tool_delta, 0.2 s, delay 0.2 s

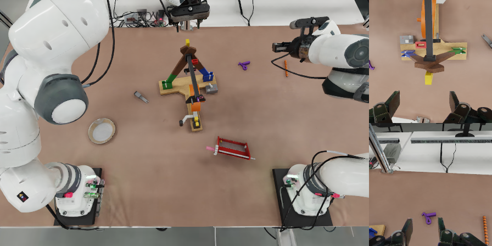R 397 614 580, -13 68 72, 99 2 16, 38. L 6 543 605, 4 99 11, -98 6 -17, 74. Camera 934, -1 94 35, 100 1 0

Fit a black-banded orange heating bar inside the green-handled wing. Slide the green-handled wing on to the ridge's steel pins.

R500500500500500500501 L457546524496502475501
